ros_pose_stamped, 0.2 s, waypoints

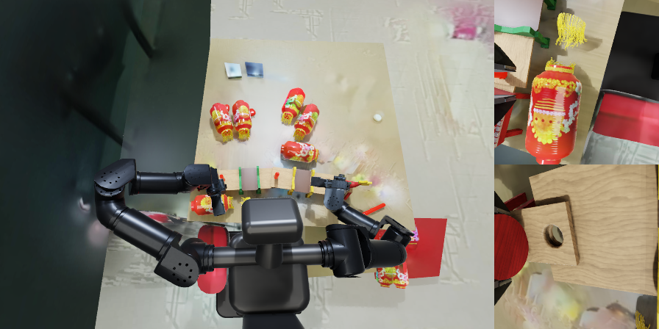R 318 -444 115, 23 -46 -85, 93 -16 34, 59. L 270 186 240, 0 0 -100, -18 98 0, 25. Camera 32 51 1326, 32 0 -95, -3 -100 -1
right_pose: {position: {x: 0.3178, y: -0.4445, z: 0.1151}, orientation: {x: 0.760, y: 0.592, z: -0.054, w: 0.264}}
right_gripper: {position: 0.0589}
left_pose: {position: {x: 0.2704, y: 0.1860, z: 0.2404}, orientation: {x: -0.092, y: 0.996, z: -0.001, w: 0.001}}
left_gripper: {position: 0.0246}

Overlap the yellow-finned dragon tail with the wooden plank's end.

right_pose: {position: {x: 0.3182, y: -0.4435, z: 0.1142}, orientation: {x: 0.758, y: 0.594, z: -0.053, w: 0.264}}
right_gripper: {position: 0.0726}
left_pose: {position: {x: 0.2706, y: 0.1858, z: 0.2404}, orientation: {x: -0.092, y: 0.996, z: 0.000, w: 0.001}}
left_gripper: {position: 0.0255}
